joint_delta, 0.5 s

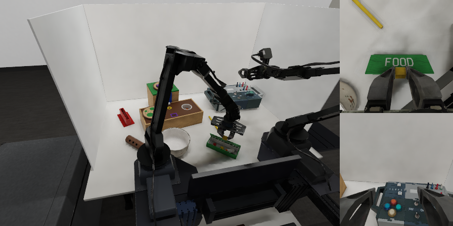R joints 7 -36 62 20 -10 -18, 350 -264 316, 95 7 -29, 7 -100 -1, 69. L joints -78 14 32 14 32 -43, 112 -71 92, 17 -19 -97, -72 -69 1, 21. Camera -402 323 664, 79 -17 -59, -21 -98 0

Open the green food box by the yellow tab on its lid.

L539549387383650638493
